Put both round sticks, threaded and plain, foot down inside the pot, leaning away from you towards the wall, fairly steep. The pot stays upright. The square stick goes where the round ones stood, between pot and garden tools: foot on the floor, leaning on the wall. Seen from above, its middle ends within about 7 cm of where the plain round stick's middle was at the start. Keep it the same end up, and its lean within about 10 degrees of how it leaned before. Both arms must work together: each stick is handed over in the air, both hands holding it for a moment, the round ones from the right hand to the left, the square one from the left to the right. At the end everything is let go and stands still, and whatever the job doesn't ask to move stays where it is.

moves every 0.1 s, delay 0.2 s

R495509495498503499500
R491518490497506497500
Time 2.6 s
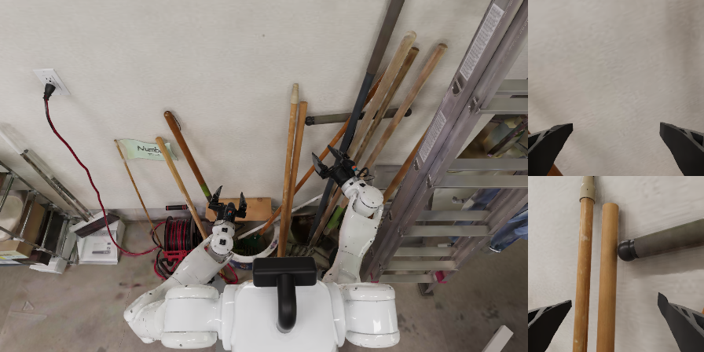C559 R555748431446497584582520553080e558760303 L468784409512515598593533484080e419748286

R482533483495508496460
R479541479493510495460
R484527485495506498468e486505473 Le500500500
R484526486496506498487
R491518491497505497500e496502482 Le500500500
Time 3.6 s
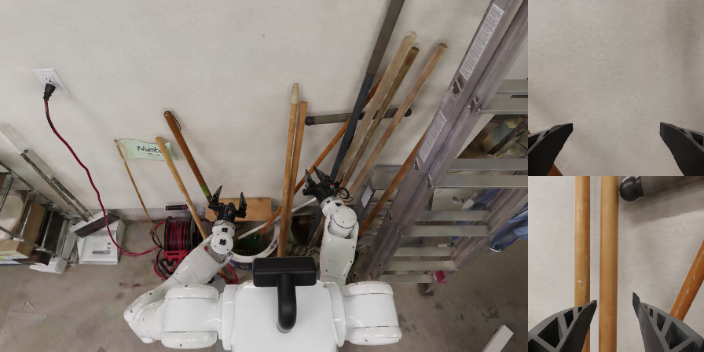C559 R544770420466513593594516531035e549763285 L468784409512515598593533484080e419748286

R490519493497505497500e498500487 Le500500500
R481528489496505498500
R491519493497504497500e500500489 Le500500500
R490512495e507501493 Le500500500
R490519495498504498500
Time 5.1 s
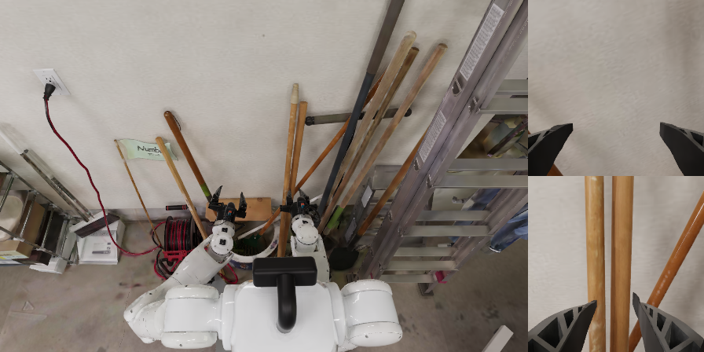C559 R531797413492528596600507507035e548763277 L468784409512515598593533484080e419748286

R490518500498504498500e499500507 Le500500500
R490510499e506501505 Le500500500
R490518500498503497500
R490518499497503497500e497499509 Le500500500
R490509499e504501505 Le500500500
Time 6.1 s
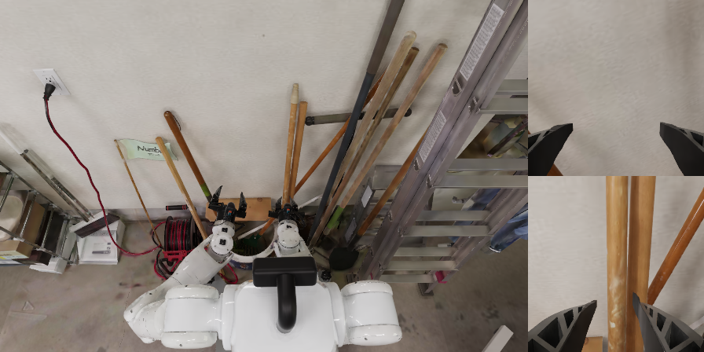C559 R525811413503533594600502496035e548763283 L468784409512515598593533484080e419748286

hold
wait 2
R502504510
R504508521
R504509528
R502508530
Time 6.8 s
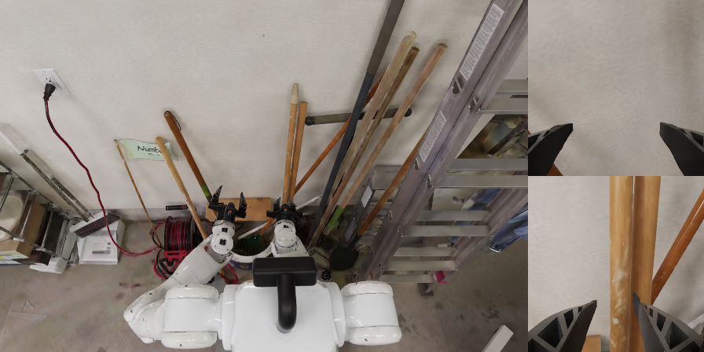C559 R525814416504534594600502495035e547762288 L468784409512515598593533484080e419748286

R500505522
R500502514
R499501506500500500466
R500500502500500500466
R499500501500499500479
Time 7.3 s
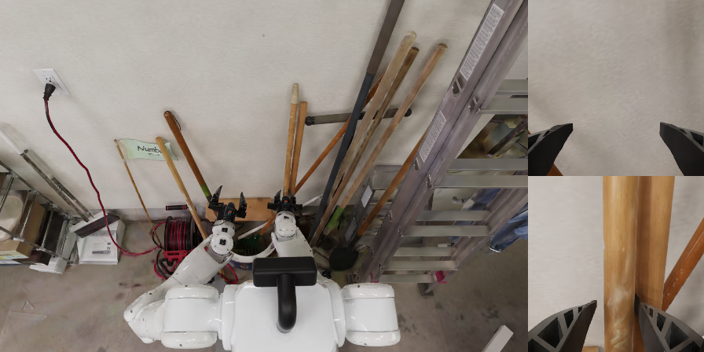C559 R525817425504534594600501495022e546760298 L468784409512515598593533484080e419748286

R499500501500500500482
R500500500500500500482
R500500500500500500482
R498492496500499500490 L501492499500502499500
R497484492501498500490 L501484498499503497500
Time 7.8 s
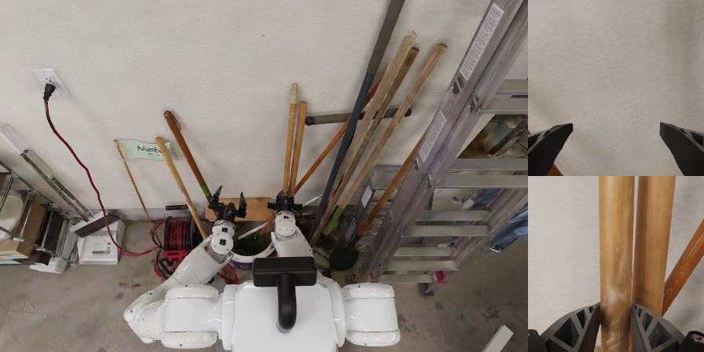C559 R525817425504534594600501495020e546760297 L468784409512515598593533484080e418747286

R495470486504497500490 L500473498499505496500
R495462482505497500490 L502467497499507495500
R494455479505497501490 L501463497500508495472
R493451477505496501490 L501464496500507495472
R494447479505495501490e513503470 L501464497499507495484
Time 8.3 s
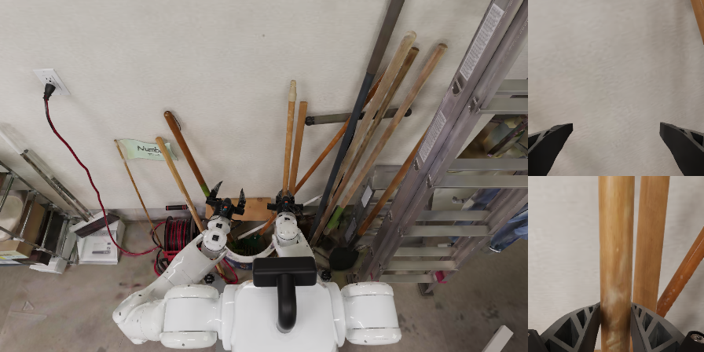C559 R524803418501530595600501499020e549763287 L469771408523515596593525474069e411742285

R495446481505495501490 L503464497499507495500
R496444484505494501490 L502462497500507495500
R495443486505494501490 L502463497500507495500
R497442490504494502490 L502464497499506496500
R497441493504494502490 L502464498499506496500
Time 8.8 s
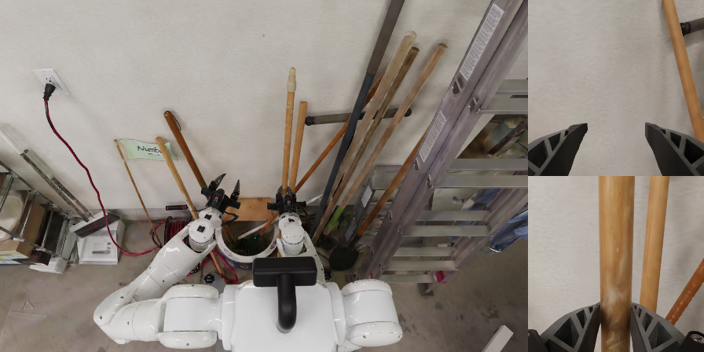C559 R522777409492524597600502508020e554764276 L470753407536514592591515462054e403733284

R500440497504494502490 L503461498500507495500
R499440499504493502490 L503461499500506496500
R499437502504492502490 L503462499500506496500
R498437504504491502490 L504462499501506496500
R495437507505489502490e501499532 L503462500500505496500
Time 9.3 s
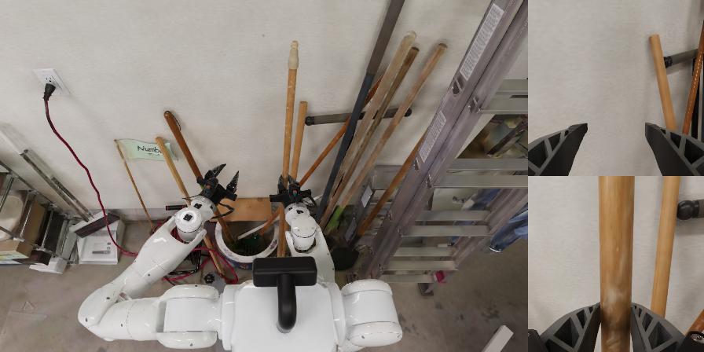C559 R520750407478521595598505521020e558764279 L472736405548512587587506451054e398725285

R491438509506488502490e502496538 L504462499500505496500
R485449514506486503490 L504461500501505497500
R479459517505484503490 L504462500500505497500
R475476517504483502490 L505461501500505497500
R471482515504483502490 L505461501501504497500
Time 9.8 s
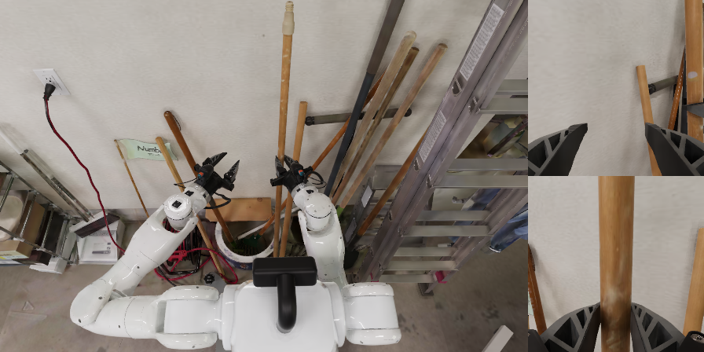C559 R512726412454515588589507545020e561762295 L474718405556510582583499444053e396720287

R467491511503483502490 L505461502501503497500
R462492507504483502490 L506462503501503497500
R462496504503484502490 L507461503501503498500
R465498502503486501490 L508461504501502498500
R473498501502489501490 L507468504
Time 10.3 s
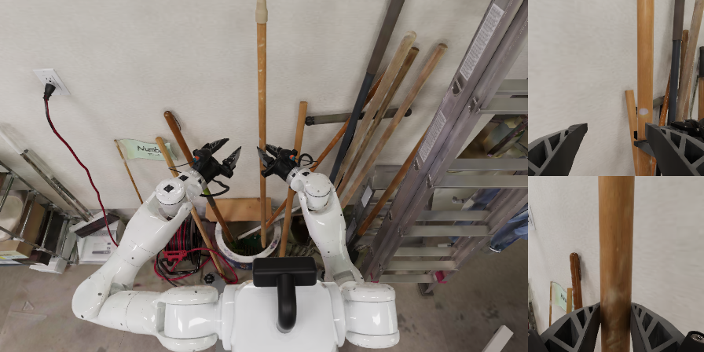C559 R495722416430508571571507570020e564757309 L478700406562508578579495438053e397719293

R478498500502492501490 L506475504
R488497500501496501490 L503487502
R495497499 L501494501
R499496499
R499496499
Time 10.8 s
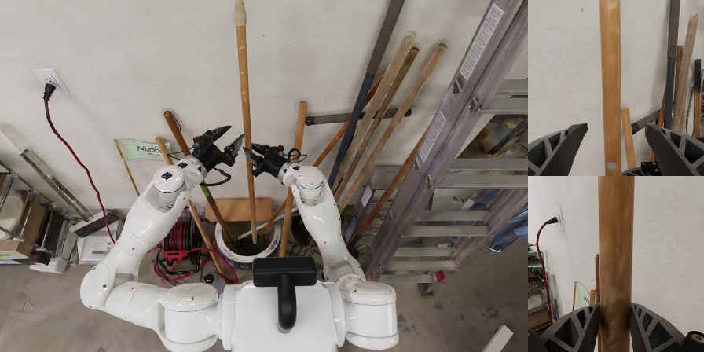C559 R486723416422506562563507578020e564755314 L480690407562506578578495438053e399720300

R499497499
R499497499
R499496499
R499496499
R499497499
R499497499
R499496499
R499496499
R499497499
R499497499
R499497499
R499496499
R499496499
R499497499
R499497499
R499497499
R499497499
R499497499
R500497499
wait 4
L512502517499501500500
L524503534
L528501534
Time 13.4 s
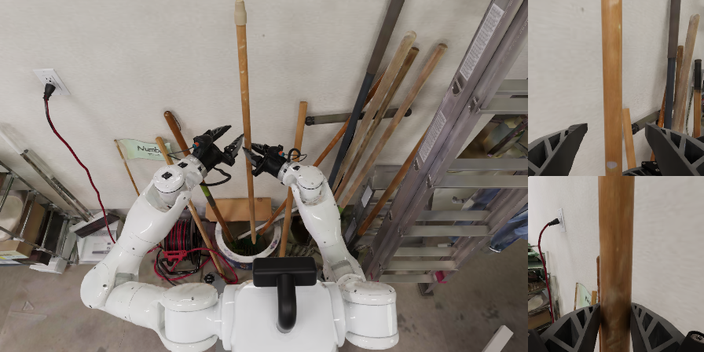C559 R486722416422506562562507578020e563755314 L481691410562507578578495438053e401721303

L524499526
L515499517
L509499510
L503499504500499499460
L501500501500499500460
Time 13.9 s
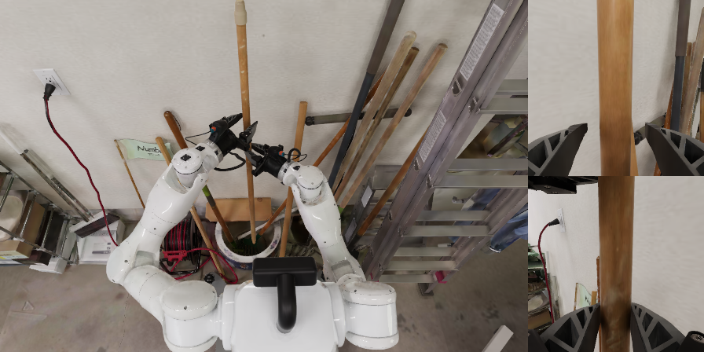C559 R486722416422506562562507578020e564755314 L490692422563507577578494437053e410724316

L501500499500500500460
L500500500500500500479
L499500500500500500482
L499500500500500500482
L499500500500500500482
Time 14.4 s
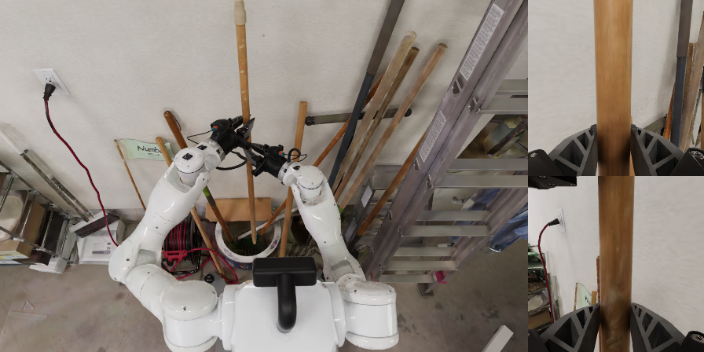C559 R486722416422506562562507578020e564755314 L491692422563507578578493438020e411724316

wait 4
R500501500500500500514
R500501500500500500514
R500501500500500500511
R500503500 L501497500
R500504500 L501497500
R500504500 L501498500
R500504500 L501498500
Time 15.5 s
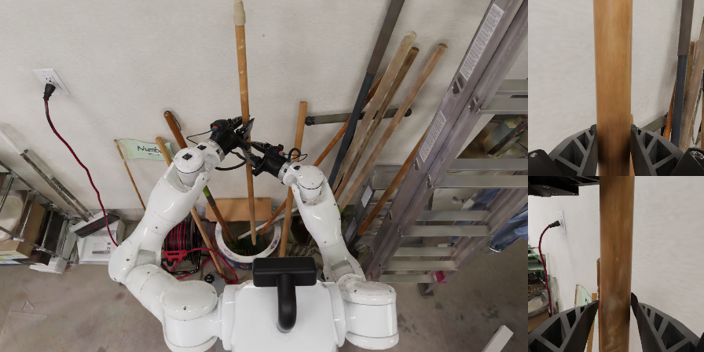C559 R486721416422505562562506578032e565755313 L490692422562508578578493438020e411724316

R513506492499501499519 L501498500
R526507483499502499519 L501498500
R539516480497505498511 L502505498
R545525481496508498500 L502512497501499500490
R546535488495512498500 L503529495500496501490
R544541493495514498500 L503539494500494501490
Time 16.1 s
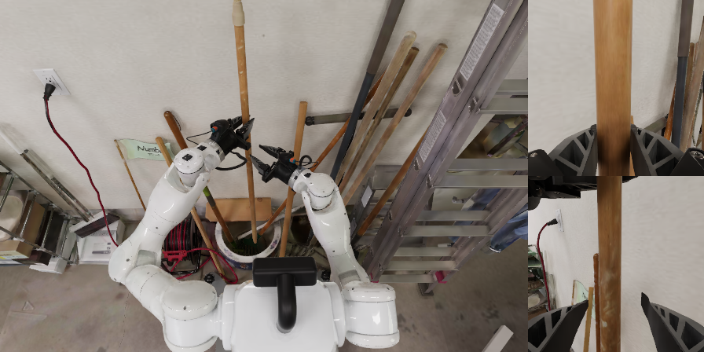C559 R500724409426507567567506574050e569758304 L491694422562506578578494438020e411726314

R541545498494515497500 L504552491500493501490
R539548501493516497500 L502559490500492501490
R534550504494516497500 L502564488499491501490
R531552505494516498500 L501563488499490501490
R526557506493515498500 L503563489499491501490
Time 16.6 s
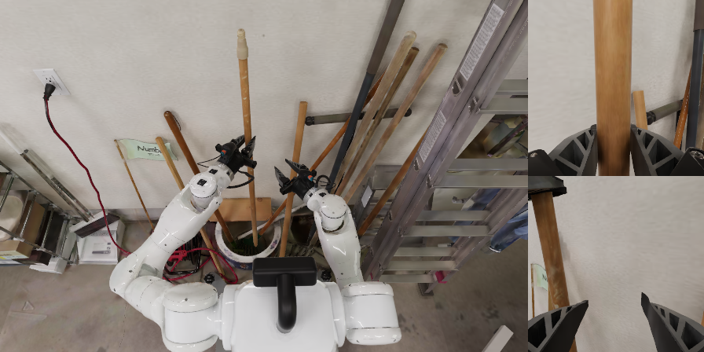C559 R520744410447515583585508553050e572763287 L491717419549505587587497451020e411734306

R522558507493515498500 L502563490499491500490
R516560507494514498500 L501564493498491500490
R511560506494512498500 L501564494498492501490
R508562506494511498500 L501556496499493501490
R506560507495511499500e476501501 L500549497499493500490
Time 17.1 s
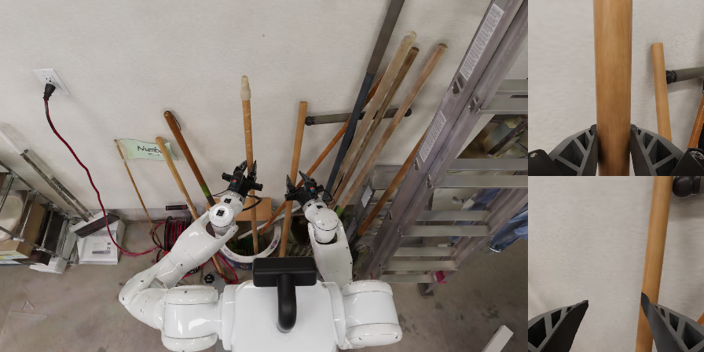C559 R532770414471523593596508528050e565764280 L490747415534505594594498466020e416743298

R503561507494510499500e475500506 L500538497499495500490
R502560508495510499500 L501530498499496500490
R500559509496510498500 L500519499
R498560508495509498500 L501514498
R496548507496507499500 L501508498
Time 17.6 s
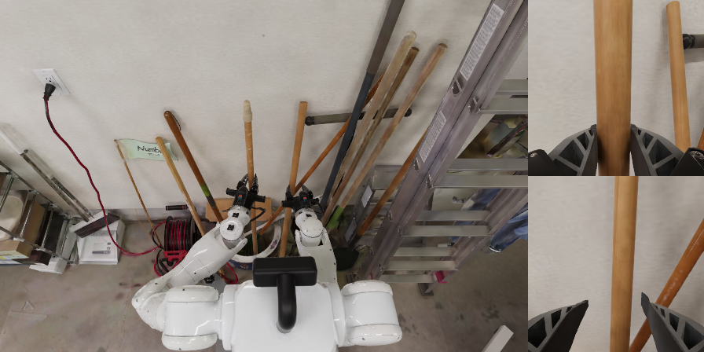C559 R534799419490529595599506509050e555764283 L490764415526506596597498474020e422749295

R497538506497505499500 L502504498
R498520503498503499500 L502502498
R499508500 L502502498
R499502499 L502502499
R500503499 L501502499
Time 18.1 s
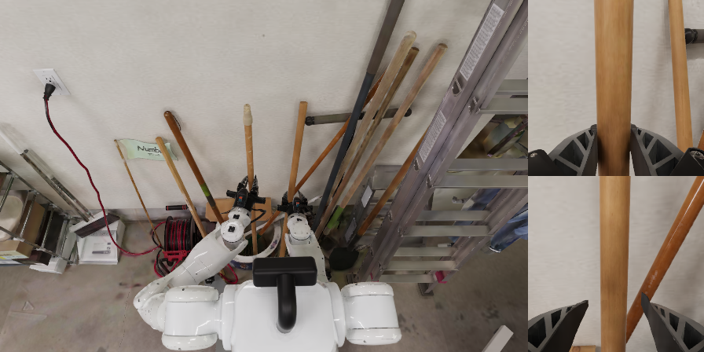C559 R533813422498533595600505501050e550763290 L490766415526506596597498474020e423749295

R500503499
R500503499
R500503499
R500502499
hold
hold
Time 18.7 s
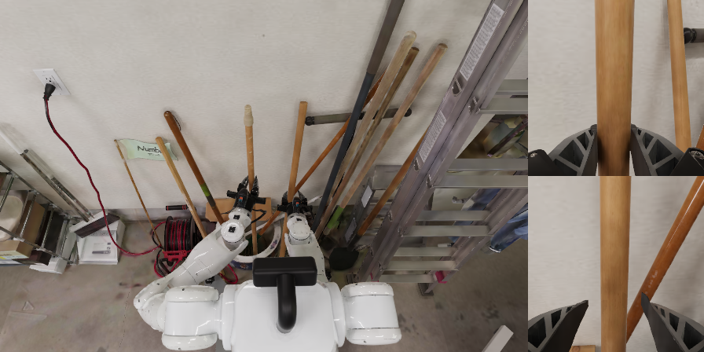C559 R534813422498533594600505501050e550762293 L490766414526506596597498474020e425750297

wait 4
R499506511 L500501512498498500490
R499510523 L501502523497497501490
R499509531 L500503537496496501490
R499507532 L499504545495495501490
R499505524 L499506549494494501490
R499502515 L500507548494494501490
R499500507 L500506541495495501490
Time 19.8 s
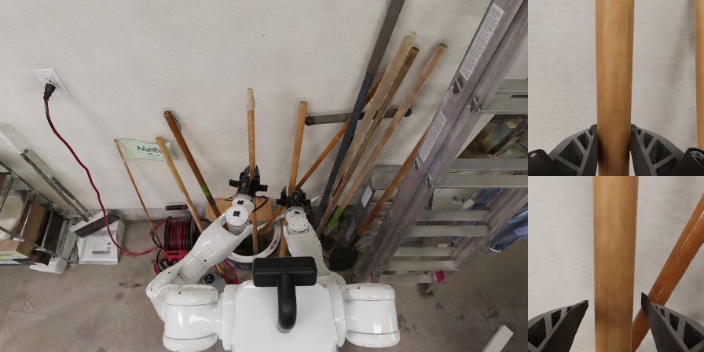C559 R533819433498533594600505500050e549759305 L491768432519513597598497481020e433750306

R499499502 L500506533496495502490
L499504523497496501490
L499503515498497501490
R499501500500499501460 L498502508499499501514
R499501500500499501460 L499501503499499500514
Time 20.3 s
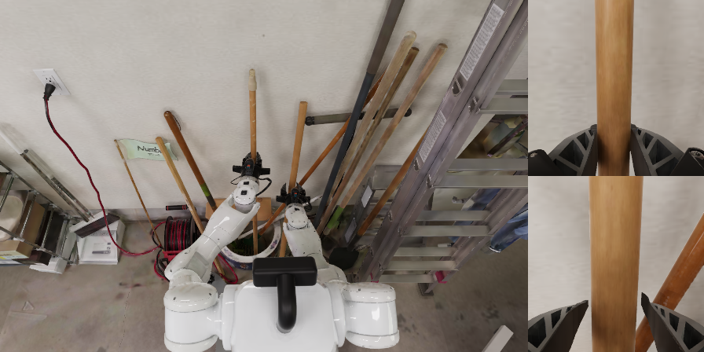C559 R533819435498533594600505500050e549757309 L491770446512520597599497488020e443748317

R501501500500500500463 L498500501500499500512
R501500500500500500477 L499497501
R501500500500500500476 L498498501
R502500500500500500476 L498498501
L498498501
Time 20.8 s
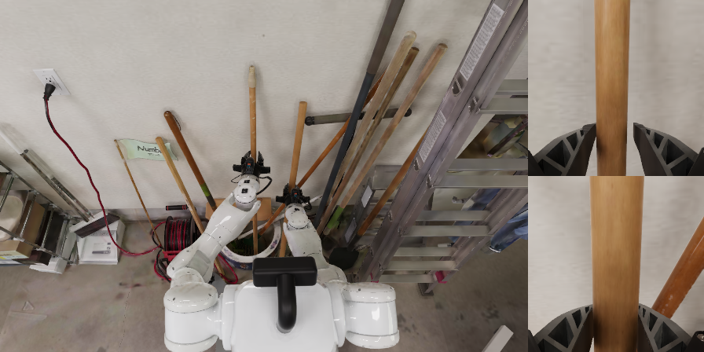C559 R533819435497533594600506501025e549757307 L491771447512520597599497488032e443748317

R500492496 L497496493500500501520
R498484492501499500490 L496494484500500501520
R495468487504498500490 L493491474501501500512
R493458483505497499490 L491488467
R491449479506496500490 L488486465500502500500
R491445478506496500490 L488483465501504499500
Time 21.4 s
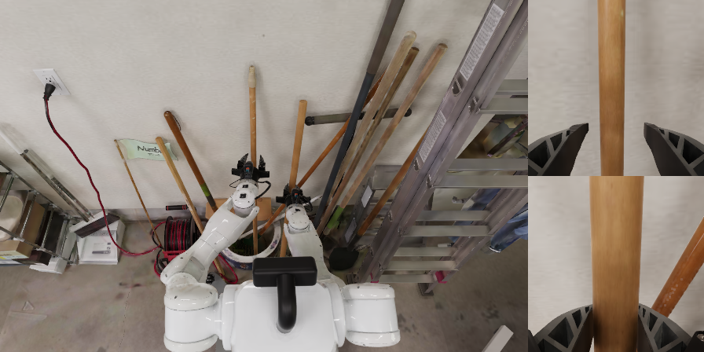C559 R531809430495532595600505503025e550761298 L489768437513520597599498487052e437749311

R492442480506496500490 L485480468502505499500
R492441482506495500490 L485479470501505500500
R493439486506495501490 L483475473502507500500
R494438488505495501490 L482473474502508499500
R495437492505494501490 L479472478502508499500
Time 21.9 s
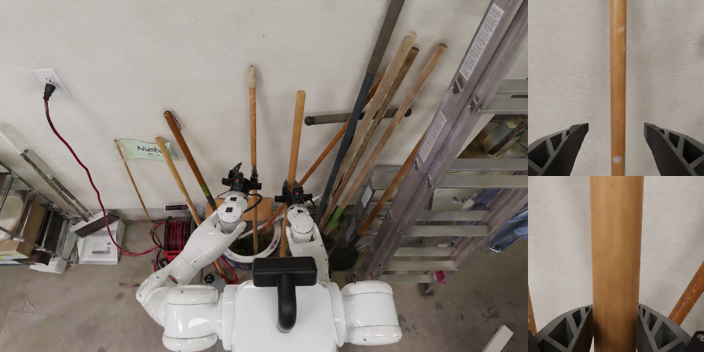C559 R528782420488525596599505511025e552764284 L484758421523518596597496477052e421746299

R496436494505494501490 L480470480503509499500
R496435497504494501490 L477469484504510499500
R494433500505494501490 L477469485503510499500
R493431502506492501490 L478467488503510500500
R491432502505490502490 L480465489503510500500
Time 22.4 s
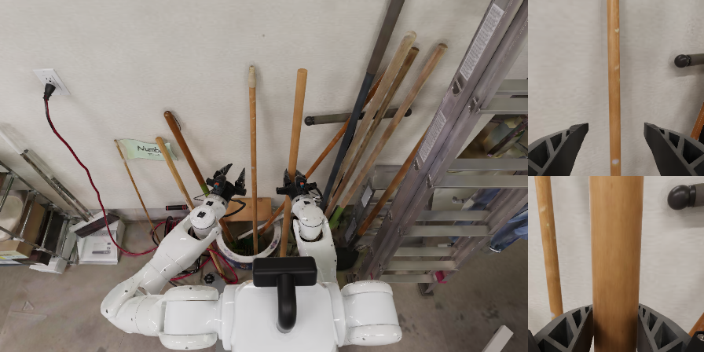C559 R526754417478521595598506521025e555764285 L474744411540513590591494460052e405733289

R485436504505488502490e504495533 L482463492503509500500
R479439506506485502490e505492537 L485462493503508500500
R470456507506483502490 L488460494502507500500
R464470508506482502490 L491460496502506500500
R452485505504482502490 L494459498502505500500
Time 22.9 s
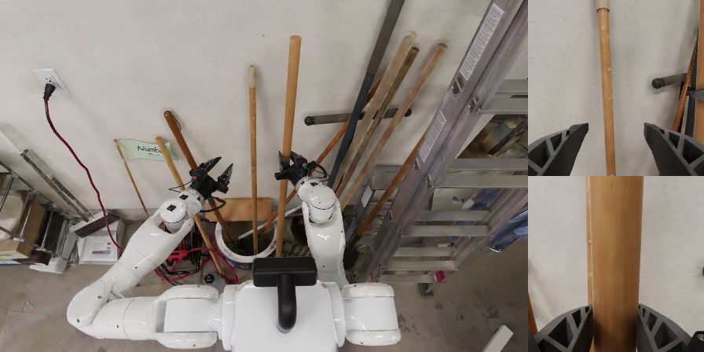C559 R516727418455514588589507545025e557761298 L467726406555509583583493445052e395717284

R445488503504483502490 L496459499502504500500
R440492500504484502490 L499456500503504500500
R439493500503485502490 L502457501502503500500
R444495499502487502490 L503456504
R451495498503489501490 L505455505502501500500
